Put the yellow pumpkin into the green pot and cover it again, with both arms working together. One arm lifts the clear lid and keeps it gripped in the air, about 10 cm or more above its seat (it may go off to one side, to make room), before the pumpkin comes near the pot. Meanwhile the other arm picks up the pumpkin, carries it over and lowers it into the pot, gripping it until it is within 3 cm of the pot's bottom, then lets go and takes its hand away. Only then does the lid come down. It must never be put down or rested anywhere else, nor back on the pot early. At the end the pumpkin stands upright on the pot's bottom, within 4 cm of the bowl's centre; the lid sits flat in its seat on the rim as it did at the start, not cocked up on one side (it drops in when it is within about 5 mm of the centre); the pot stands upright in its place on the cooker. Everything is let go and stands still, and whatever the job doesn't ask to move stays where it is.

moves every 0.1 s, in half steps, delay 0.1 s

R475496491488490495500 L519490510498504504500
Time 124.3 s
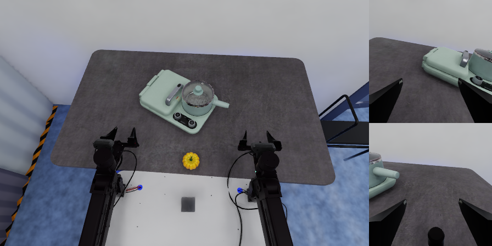C562 R578696341509518598599490493088 L432692346517515597597480487088

R451492483479480490500 L536482520493508505500
R444492478475478488500 L547464529495510508500
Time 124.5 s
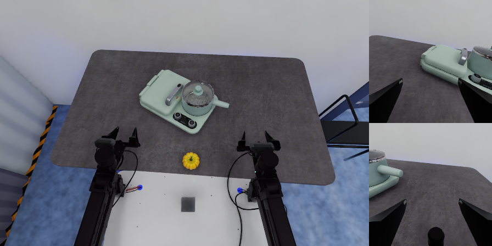C562 R572695340501524597599487502088 L437693347521520596597481483088

R448498477473482487500 L551456535497510510500
R466500483479488490500 L539464528499508508500
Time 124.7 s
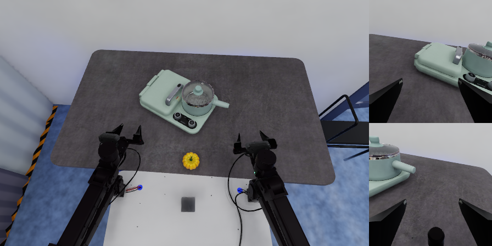C562 R566695337494532594598483512088 L442690350524523594596483479088

R468498483481490492500 L541468528497508508500
R458498482479486490500 L551468531495510510500
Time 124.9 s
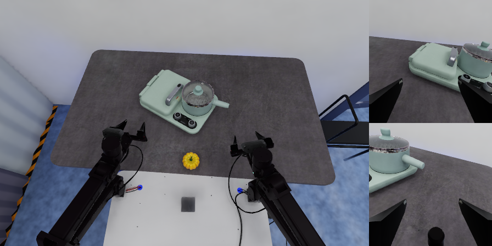C562 R564695336492537593597481515088 L445688351526524593596484477088

R463496484483488492500 L543470528495508510500
R465498485481488492500 L543472530495508510500
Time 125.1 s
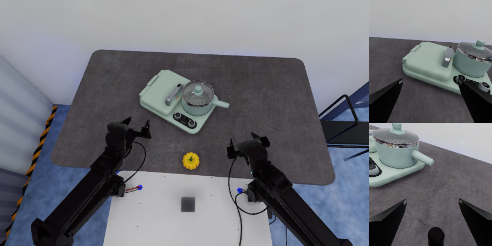C562 R559695334488544589595479523088 L450685354529527592595486474088

R458500482479486492500 L551476533493510511500
R461498484482488494500 L546482527495510510500
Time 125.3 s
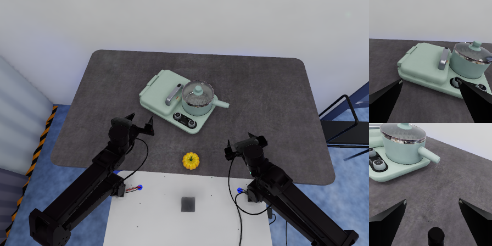C562 R554695332483552584592477532088 L456682358533531589595488470088

R464500482481488492500 L546482527495510510500
R458500482479486490500 L553480533491512511500
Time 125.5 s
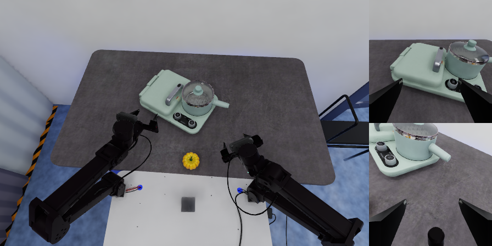C562 R550695331481557580590477537088 L461681360535534587594490466088

R463500484483488492500 L545482529493510509500
R461504484480486494500 L550488527493510509500
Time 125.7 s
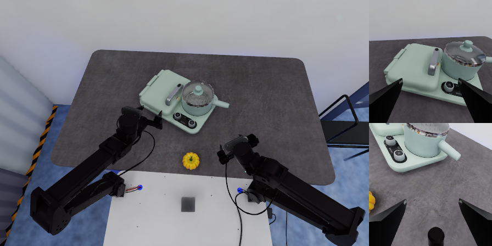C562 R546695329479563575587476544088 L466678363537537585593492463088

R454504481477482492500 L557490530491512511500
R457504484480484494500 L547488529493510509500
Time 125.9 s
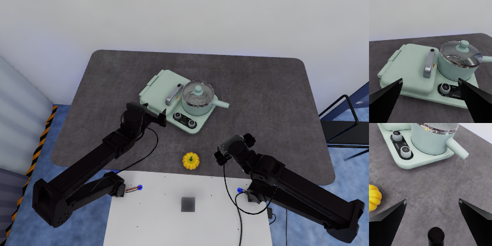C562 R541695327477569569583477551088 L471677365539540583591493460088

R458506482480486494500 L550490527493512509500
R452510479477482492500 L559490532491514511500
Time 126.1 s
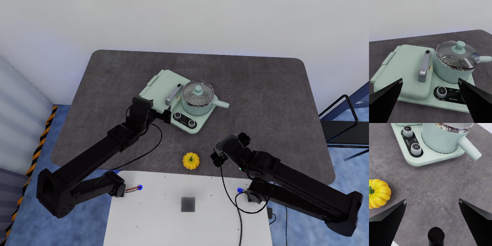C562 R538696326476573564580478556088 L475676368540543581590495458088

R458506482480486494500 L552492527493514509500
R458508482481484492500 L550498525491512511500
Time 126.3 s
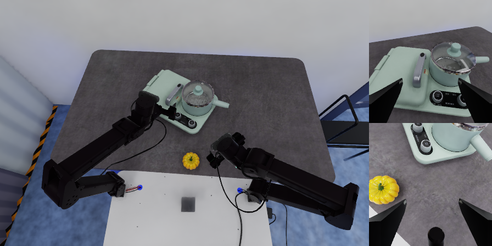C562 R533697324474578557576480562088 L481675371543547577588496454088

R452510479477482490500 L559496530489514511500
R460510482481484492500 L550498525491512509500
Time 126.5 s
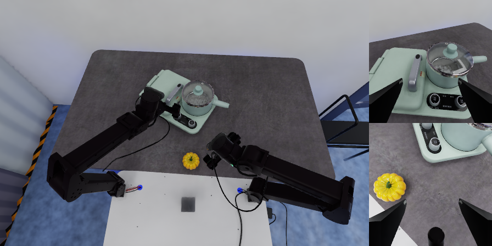C562 R528698322474583550571482568088 L487674374544550574587497450088

R460512480481482492500 L550502527491512509500
R454514479477480490500 L559500532491514511500
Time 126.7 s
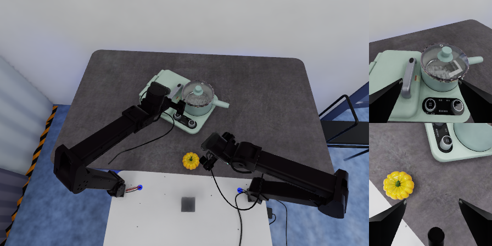C562 R526698321473585545568484571088 L490674376545552572585497448088

R460512482481482492500 L554502527491514509500
R464514482481484492500 L546506523491512509500
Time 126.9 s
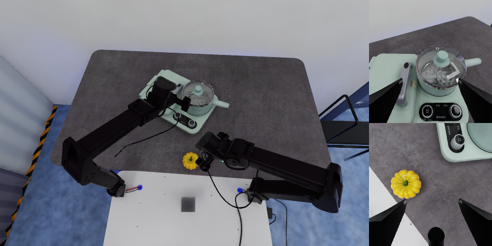C562 R521700320473589537563487576088 L496673379547555569583498445088

R466514483483486492500 L544506522493512509500
R468514483483486492500 L542508520493510509500
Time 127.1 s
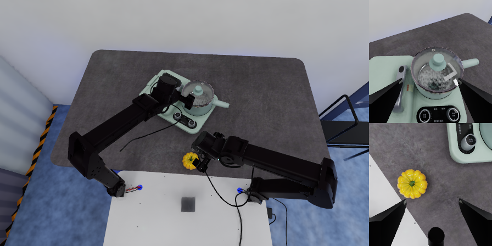C562 R518701318474591532560489580088 L500673381548558566582499442088

R475510486485488492500 L534508517493510509500
R487506491490492495500 L519508510495506506500
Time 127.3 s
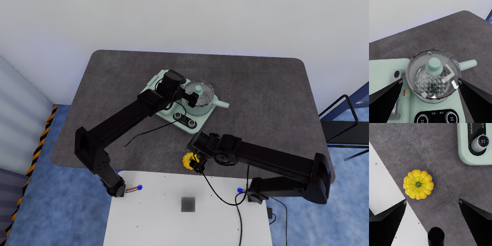C562 R514702317475594524555493583088 L504673383548561563579500439088

R487506491492492495500 L515508508496504504500
R485508490490492495500 L515508510498504504500
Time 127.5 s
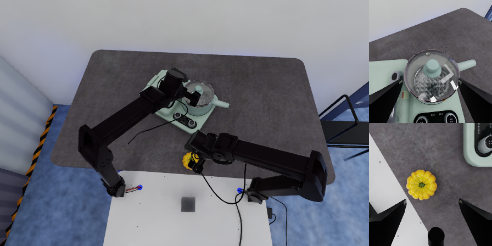C562 R514703316476594522553494584088 L505673384549562562579500438088

R483508492490492495500 L517508510498504504500
R487506491490494497500 L515508508498504504500
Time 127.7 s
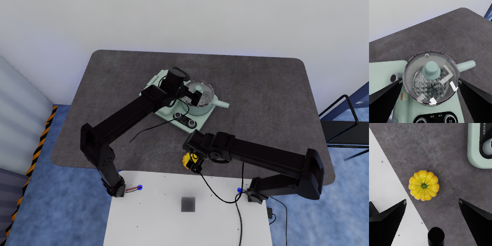C562 R512703316476595519551495586088 L507673384549562561578500438088

R487506493492494497500 L515506508498504504500
R487508491492494495500 L515508508498504504500
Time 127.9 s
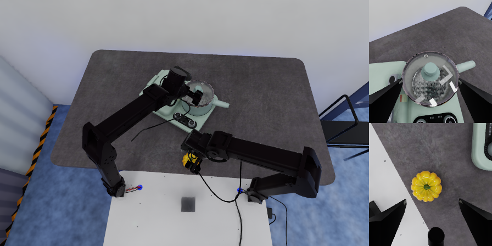C562 R511704315476596517550497586088 L508673385549563561578500437088

R487508491492494495500 L513510507496504504500
R493506493492496495500 L509510507
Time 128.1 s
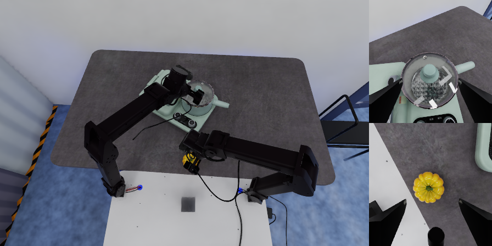C562 R509704315477596515548498588088 L509673385549564560577500436088

R498502496496498498500 L506508505
L504508504
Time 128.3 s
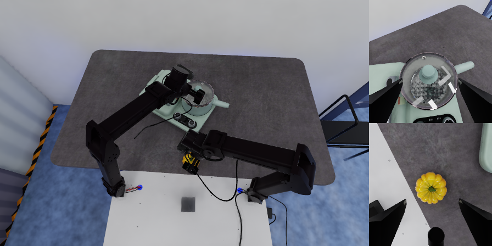C562 R508704314478597513548499588088 L510673385549564559577500436088

L502508504
L502508504
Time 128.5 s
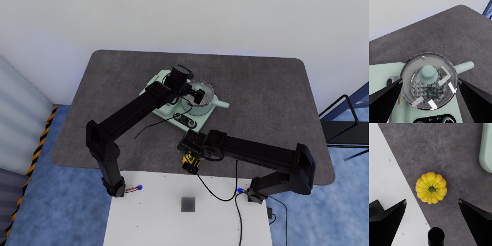C562 R508704314478597513548499588088 L510673386549564559577500436088

L502508502
L502506502
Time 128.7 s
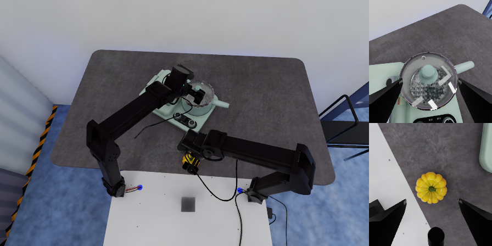C562 R509705314478597513547499588088 L510674386549565558577500436088

hold
hold
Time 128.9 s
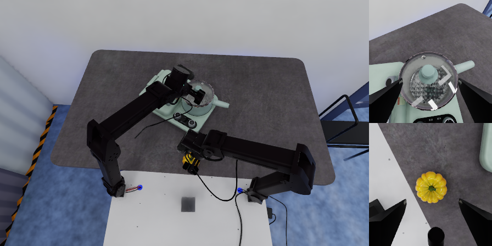C562 R509705314478597513547499588088 L510674386549565558577500436088

hold
hold
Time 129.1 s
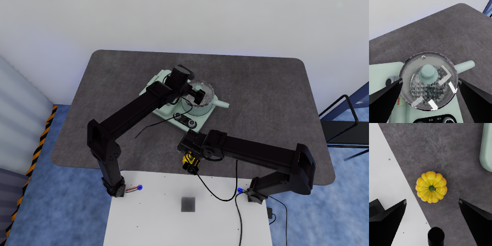C562 R509705314478597513547499588088 L510674386549565558577500436088

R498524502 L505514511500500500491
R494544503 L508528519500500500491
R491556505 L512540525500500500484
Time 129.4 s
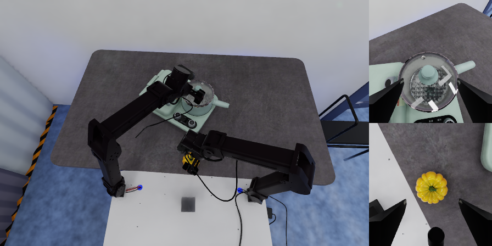C562 R509707314478597513547499588088 L510676387549565558577500436082

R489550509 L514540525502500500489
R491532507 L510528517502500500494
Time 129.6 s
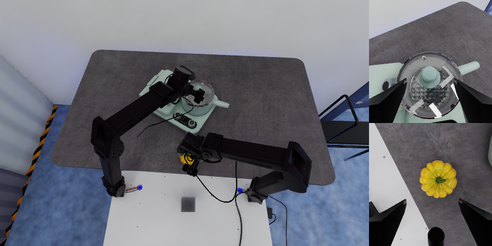C562 R508712314479597512547499588088 L512679389549565558577500436072

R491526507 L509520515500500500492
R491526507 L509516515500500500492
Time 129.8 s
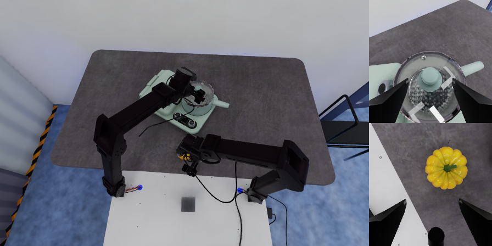C562 R507715314479597512547499588088 L513682391549565558576500436068

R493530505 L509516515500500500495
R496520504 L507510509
